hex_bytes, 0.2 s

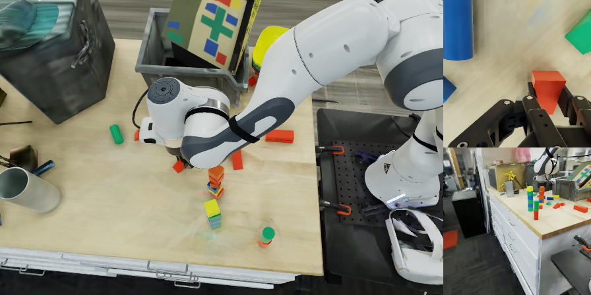R -120 807 367, 0 100 0, 67 0 -74, 29. Camera 824, 0 89 46, 100 0 0

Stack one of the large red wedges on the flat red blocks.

800800800800800800FFD
